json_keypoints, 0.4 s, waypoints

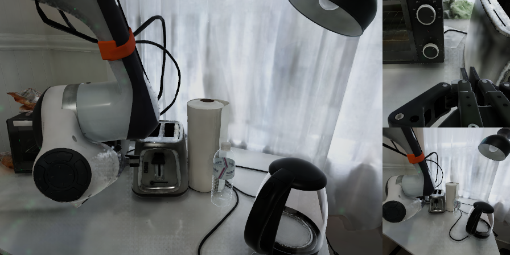R 524 49 146, 83 39 -40, 41 -91 -2, 7. Camera 56 -310 440, 90 29 -33, 32 -95 4
{"arm": {"points": [424.0, 3.0, 194.0, 518.2, 61.7, 146.5, 529.4, 37.1, 146.0]}}

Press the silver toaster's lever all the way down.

{"arm": {"points": [442.5, -86.8, 225.9, 537.8, -33.3, 175.3, 546.1, -52.0, 175.3]}}
